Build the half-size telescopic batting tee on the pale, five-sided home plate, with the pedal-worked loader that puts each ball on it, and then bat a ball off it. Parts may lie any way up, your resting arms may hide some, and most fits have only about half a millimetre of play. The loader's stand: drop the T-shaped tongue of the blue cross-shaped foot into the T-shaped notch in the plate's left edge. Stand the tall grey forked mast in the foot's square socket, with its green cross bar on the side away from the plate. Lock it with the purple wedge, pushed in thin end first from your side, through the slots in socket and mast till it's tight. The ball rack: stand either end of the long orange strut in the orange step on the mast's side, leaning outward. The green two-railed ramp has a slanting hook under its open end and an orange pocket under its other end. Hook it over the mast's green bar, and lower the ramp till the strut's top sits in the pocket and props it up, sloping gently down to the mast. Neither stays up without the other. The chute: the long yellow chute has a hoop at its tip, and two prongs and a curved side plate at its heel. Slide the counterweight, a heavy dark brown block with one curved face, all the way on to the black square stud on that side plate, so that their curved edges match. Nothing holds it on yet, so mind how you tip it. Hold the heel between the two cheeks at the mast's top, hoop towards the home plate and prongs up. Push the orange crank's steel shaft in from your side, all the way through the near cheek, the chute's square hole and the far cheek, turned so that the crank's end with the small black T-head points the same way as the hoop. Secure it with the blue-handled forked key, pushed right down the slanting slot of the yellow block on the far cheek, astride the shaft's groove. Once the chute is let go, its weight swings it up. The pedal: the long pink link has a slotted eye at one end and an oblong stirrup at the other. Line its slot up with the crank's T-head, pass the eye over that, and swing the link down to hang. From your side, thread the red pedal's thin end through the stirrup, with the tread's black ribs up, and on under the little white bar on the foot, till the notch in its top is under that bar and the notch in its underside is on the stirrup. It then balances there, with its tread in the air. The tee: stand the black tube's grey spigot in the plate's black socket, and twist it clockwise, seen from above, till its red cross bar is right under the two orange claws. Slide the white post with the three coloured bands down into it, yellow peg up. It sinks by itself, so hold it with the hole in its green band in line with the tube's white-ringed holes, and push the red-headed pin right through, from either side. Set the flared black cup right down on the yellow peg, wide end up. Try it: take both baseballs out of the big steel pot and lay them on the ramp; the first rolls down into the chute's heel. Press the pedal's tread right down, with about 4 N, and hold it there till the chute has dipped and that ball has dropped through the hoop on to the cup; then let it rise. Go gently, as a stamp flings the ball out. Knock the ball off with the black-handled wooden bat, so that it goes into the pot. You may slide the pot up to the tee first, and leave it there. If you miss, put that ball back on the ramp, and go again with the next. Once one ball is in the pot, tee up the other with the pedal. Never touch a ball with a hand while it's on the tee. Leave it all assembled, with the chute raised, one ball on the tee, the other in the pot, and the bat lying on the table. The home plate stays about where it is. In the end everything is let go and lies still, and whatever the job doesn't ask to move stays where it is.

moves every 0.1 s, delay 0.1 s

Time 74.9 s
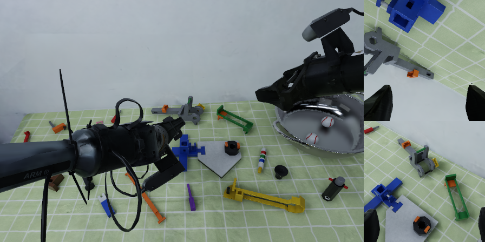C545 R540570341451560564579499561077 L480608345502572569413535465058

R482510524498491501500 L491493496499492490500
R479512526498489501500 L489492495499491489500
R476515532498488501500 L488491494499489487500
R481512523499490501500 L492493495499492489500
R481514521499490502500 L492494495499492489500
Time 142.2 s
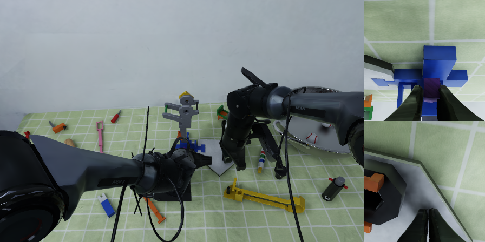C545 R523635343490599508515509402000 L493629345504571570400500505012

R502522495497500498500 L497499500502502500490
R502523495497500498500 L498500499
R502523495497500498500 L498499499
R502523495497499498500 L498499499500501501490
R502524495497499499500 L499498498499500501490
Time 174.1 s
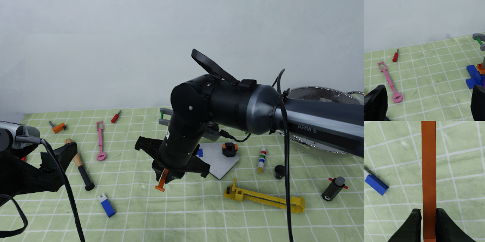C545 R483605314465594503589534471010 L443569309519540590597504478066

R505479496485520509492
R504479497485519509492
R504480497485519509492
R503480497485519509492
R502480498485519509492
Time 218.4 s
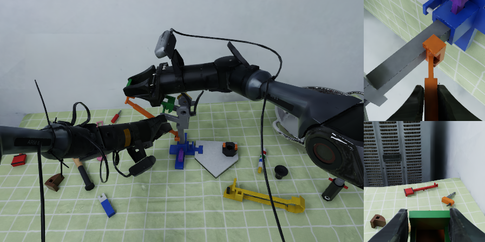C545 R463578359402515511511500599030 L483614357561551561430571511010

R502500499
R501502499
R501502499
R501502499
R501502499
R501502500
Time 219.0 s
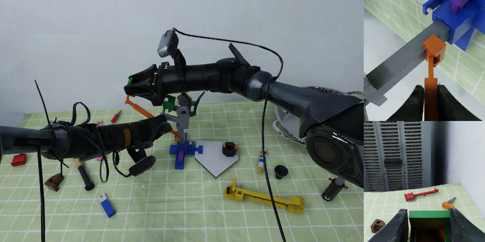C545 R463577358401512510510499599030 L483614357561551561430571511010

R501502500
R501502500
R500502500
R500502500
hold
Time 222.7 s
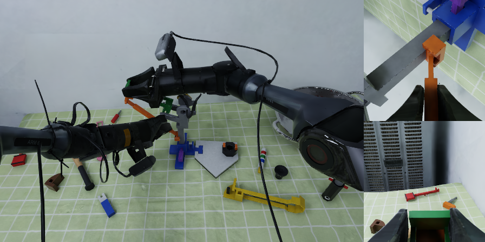C545 R461579359401512510510500600030 L483614357561551561430571511010

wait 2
R499502500
R498502500
R497503500
R497503500
R497503500
R497503500
R496503500
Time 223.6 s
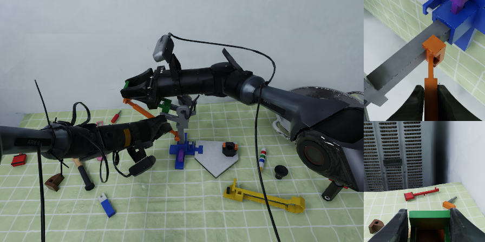C545 R460580359401512510510500599030 L483614357561551561430571511010

R496503500
R498503501
R499502501
hold
hold
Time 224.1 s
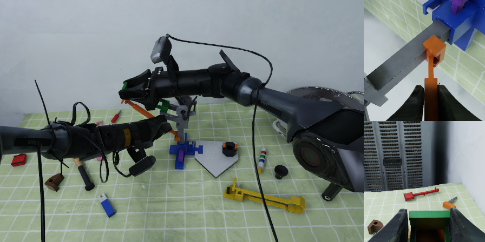C545 R459581359401512510510500599030 L483614357561551561430571511010

hold
R499503499500500498490 L500500500
R497505499500500496490 L499501500
R497506500500500494490
R497507500500500492490 L499502499
R497508500499500492490 L500502499
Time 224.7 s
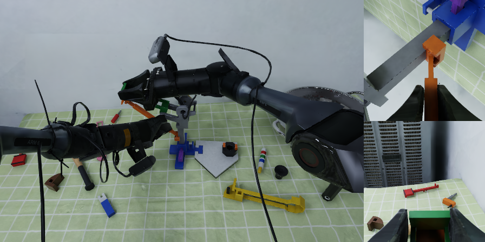C545 R458581359402515510510500599030 L483614357561551561430571511010

R497508501499500492490 L500503499
R497508500499500492490 L500503499
R497508500499500493490 L499503499
R498508500499500493490 L499503498
R498508499499499493490 L500502499
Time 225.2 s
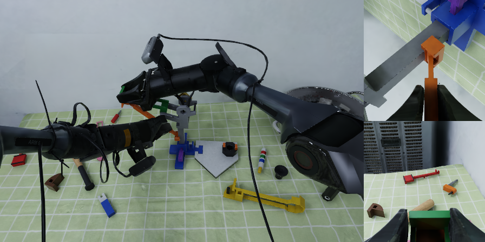C545 R457584359404525509510500600030 L483614357561550561430571511010

R498506498499499495490
R499504498500499497490
R500503498
R500503498
R500503498
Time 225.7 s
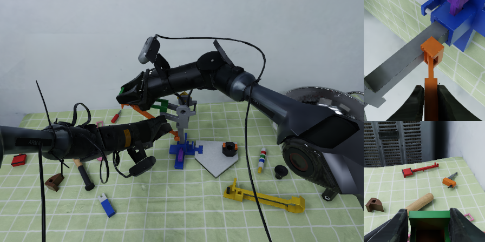C545 R457585360405530510510500599030 L483614357561550561431571511010

R500503498
R500502498
R500502498
R500502499
R500502499
R500502499
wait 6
R500502499500500499490
R499503500500500498490
R499504500500500497490
R499504500499500496490 L500501499
R499504500500500496490
R499504500500500496490
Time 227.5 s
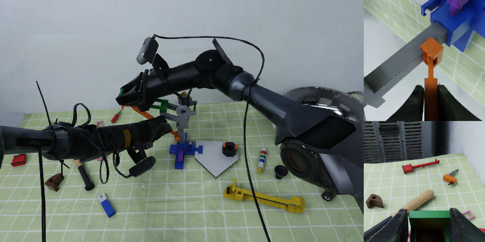C545 R456586360406533509510500600030 L483614357561550561431571510010

R499504500500500497490
R499504500500500497490
R500503500
R500502500
R500502500
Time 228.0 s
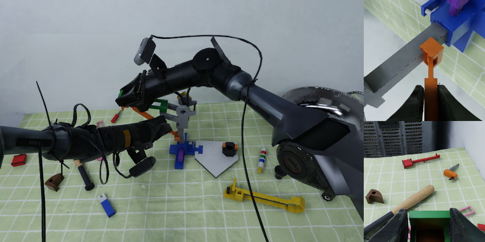C545 R456587359407536509509500600030 L483614357561550561431572510010

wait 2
R501501501499500499514
R500501501499500499514
R500501500499500500511
R499496501
R499492502499502503500
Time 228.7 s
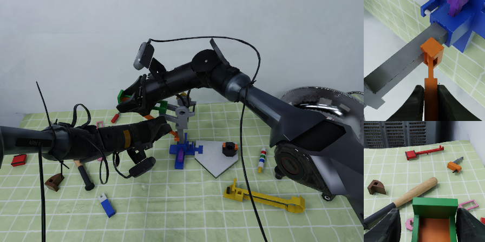C545 R456590359408540506507499600042 L483614357561550561431571511010

R499491502499502503500
R499491502
R500492502
R500494502
R500495501
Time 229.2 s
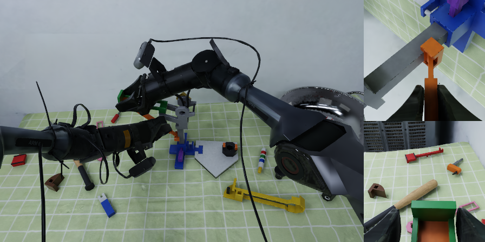C545 R456589359408538507508500600042 L483614357561550561431571511010

R500497500
hold
hold
hold
hold
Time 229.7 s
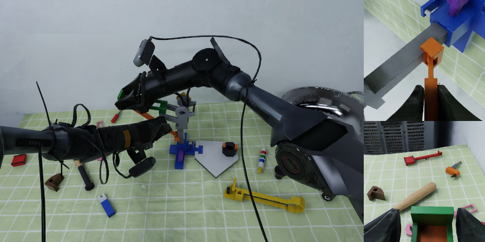C545 R456588359408537508508500600042 L483614357561550561431571511010

hold
L499500500500500500516
L499500501500500500516
L500500501500500500511
L500499501
hold
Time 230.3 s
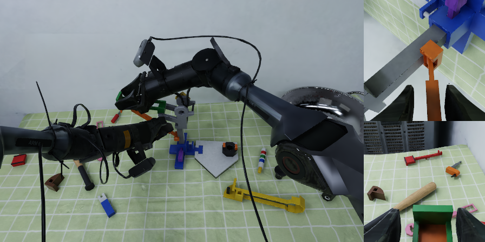C545 R456588359408538508508500600042 L483615357561551561430571511024

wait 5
R505497500
R510493499
R518486498
R527480498
R533476498501502498500
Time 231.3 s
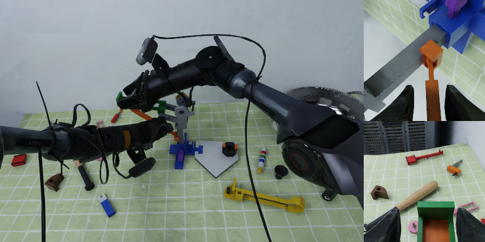C545 R458587358408538507509502600042 L483615357561551561430571511024

R536475496500505496500
R538476493497509493500
R539480492496512490500
R532486495496512491500
R534489496496513492500
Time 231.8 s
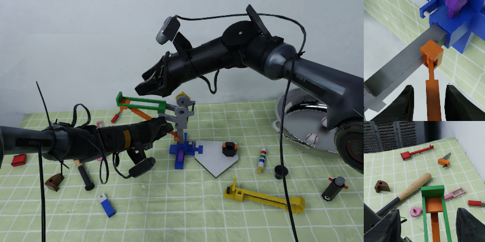C545 R473574355412544516519504598042 L483615357561551561430571511024

R537490494496515492500
R537491494497514492500
R539489492498515493500
R540490491498515493500
R542491489498516493500
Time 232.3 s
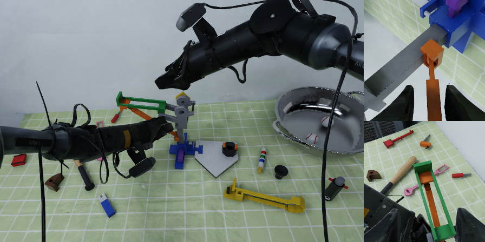C545 R487568351420553529538507592042 L483615357561551561430571511024

R542492488499516494500
R543493487500516495500
R543493487500516495500
R531496493501512496500
R531497492501512497500
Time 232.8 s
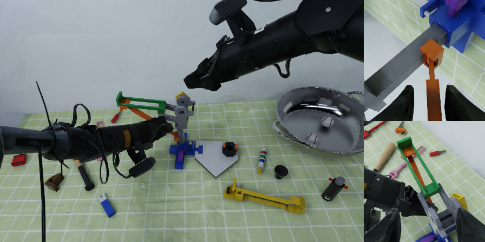C545 R501564344430558542555506583042 L483615357561551561430571511024

R535499488502512497500
R540498485502514497500
R531497490502511497500
R530498490502511498500
R534500487503512498500
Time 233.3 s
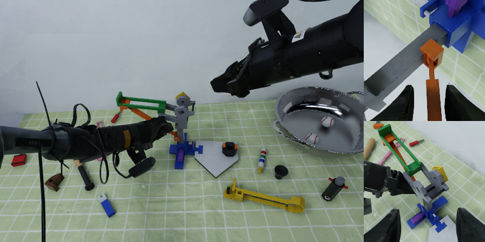C545 R515562337440560554569504572042 L483615357561551561430571511024

R539501483503514498500
R530500489503511498500
R530501489504510499500
R533503486505511499500
R538504481505513500500
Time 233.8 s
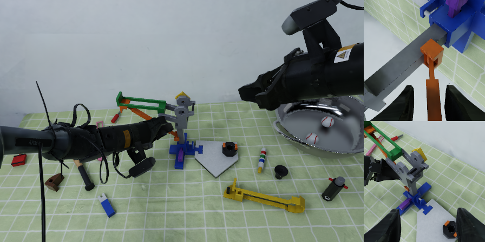C545 R526562330449559562578502562042 L483615357561551561430571511024

R529502488504510499500
R528503487505510499500
R531506485506510500500
R536508480506512501500
R526505487505509500500
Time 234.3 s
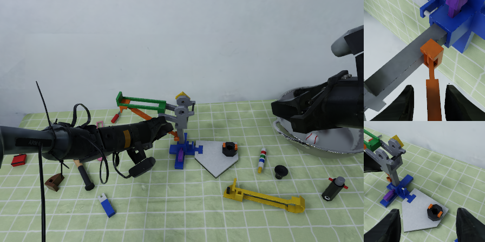C545 R540565321458554573587501549042 L483614357561551561430571511024

R524506487506509500500
R524508487506508500500
R524509486506508501500
R519508488506506500500
R517505491506506500500
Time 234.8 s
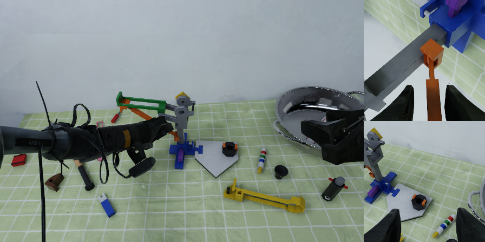C545 R549568313466549581592501538042 L483614357561551561430571511024

R512502496504504499500
R509501497504503499500
R507502497504502499500
R507503497503502500500
R506503497503501499500
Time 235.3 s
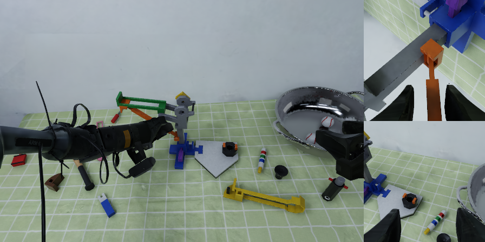C545 R554570310470545584595501533042 L483614357561551561430571511024

R506502497503501499500
R507502497503502499500
R506502498503502499500
R504500500
R502500502
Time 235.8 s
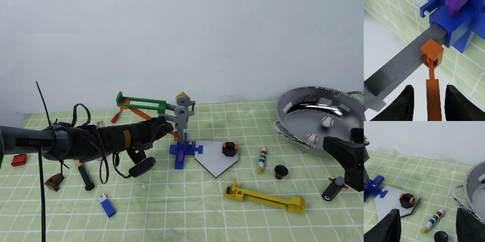C545 R556572308472542587595502530042 L483614357561551561430571511024

R501498502
R500498502
R500498502
R500499502
R500499502
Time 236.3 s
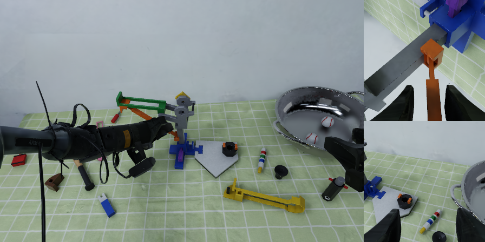C545 R557572308473541587596501529042 L483614357561551561430571511024

hold
hold
hold
hold
L497497496
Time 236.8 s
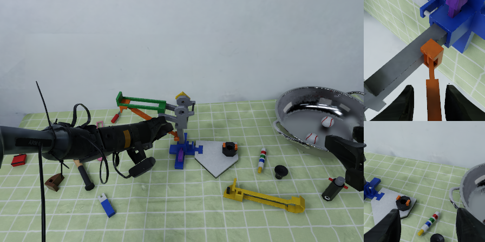C545 R557571308473540588596500530042 L482614357561551561430571511024

L493494492
L486488484
L481485477
L474483478499496500500
L470483482499492499500
L464484488499486499500
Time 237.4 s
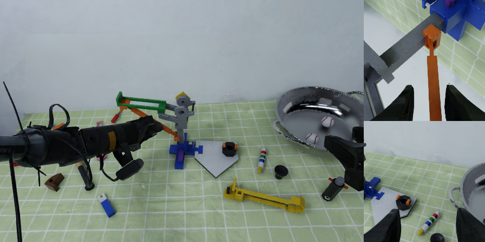C545 R557571308473540587596500530042 L475608352560549563431572509024

L459486492498481499500
L467493496497484499500
L465494496496482498500
L461494494496480498500
L468497494497483499500
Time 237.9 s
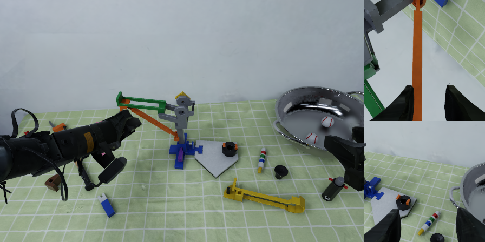C545 R557571308473540587596500530042 L462601349547548574432573495024

L465498493496482498536
L461498491496480497536
L469500492496484498521
L467501491495482497500
L462502489495480496500
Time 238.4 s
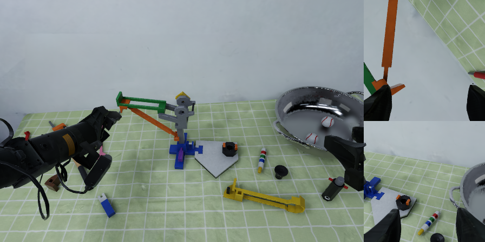C545 R557571308473540587596500530042 L450598348531549581437575479059

L456503485494476494500
L454504483493475493500
L456506481492475493500
L457507481492475492500
L459509479492476492500
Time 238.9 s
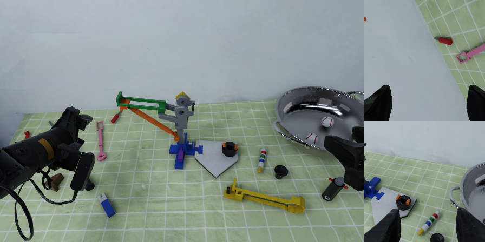C545 R557571308473540587596500530042 L434597344511552585452578458059

L461511478492476491500
L464512477492477490500
L466513477492477490500
L468514477491477489500
L470514477491477489500
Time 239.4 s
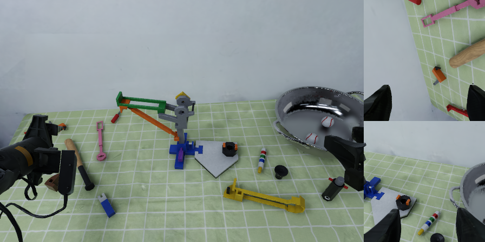C545 R557571308473540587596500530042 L418599336489559580481577440059

L473515476491478488500
L476514477491479488500
L479513479491480487500
L481513480491480487500
L484512483491480487500
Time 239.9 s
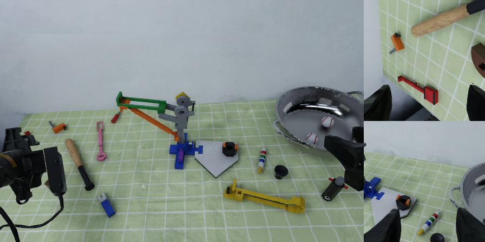C545 R557571308473540587596500530042 L408604328477570567514571431059

L486513483491481486500
L489514485491481485500
L491515486491481484500
L494514488491482483500
L495514489491482483500
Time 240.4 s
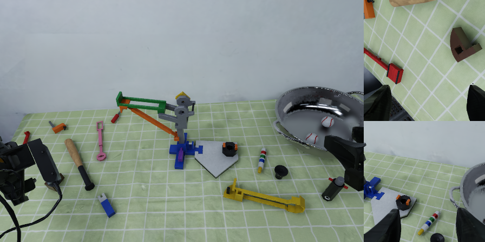C545 R557571308473540587596500530042 L402608323475581553545558432059

L498514492491482482500
L499514494491482481500
L501513497491483481500
L502513498491484480500
L503513501492484480500
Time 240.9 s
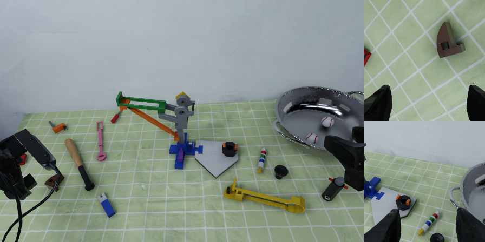C545 R557571308473540587596500530042 L400612322483590539572538442059

L504512503492485479500
L505510504493487482500
L505509504494490484500
L505508504494491486500
L505507503495493488500
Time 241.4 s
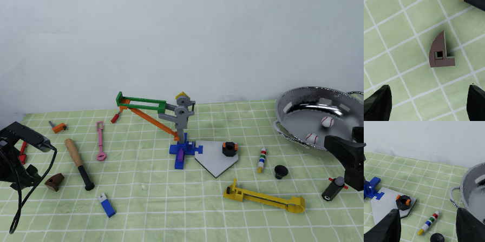C545 R557571308473540587596500530042 L400615324498595530588516456059

L505506503496494489500
L505506503496495489500
L505504502497496492500
L505503499497498495500
L506502497498499496500
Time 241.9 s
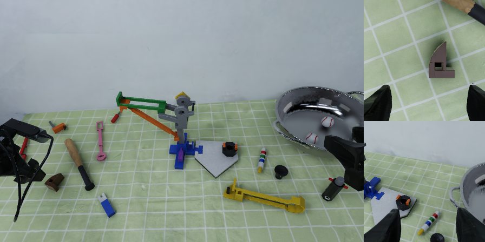C545 R557571308473540587596500530042 L399617327506596528593505463059

L505502497498500497500
L505502497498501497500
L505502497498501498500
L504502497
L502501499
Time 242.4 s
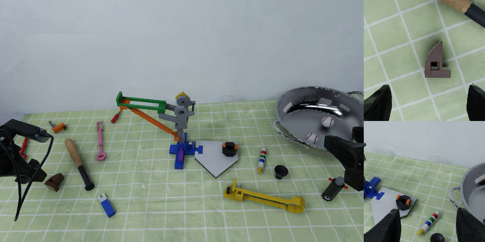C545 R557571308473540587596500530042 L400617327507596527593503464059

L502501499
hold
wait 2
L502507501500500499493
L504514502499500499493
L505522503
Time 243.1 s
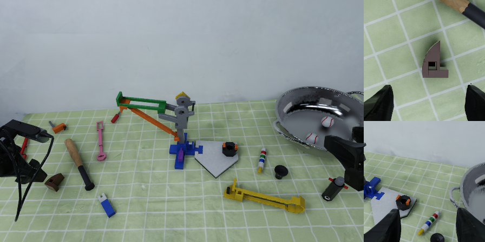C545 R557571308473540587596500530042 L401618327509596526593501464055

L505526503
L505524504
L503519504
L502515504
L501513504
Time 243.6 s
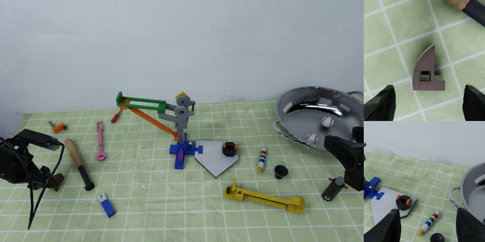C545 R557571308473540587596500530042 L403627327510596525593499464053

L501511503
L501511503
L501510502
L501508502
L501507501
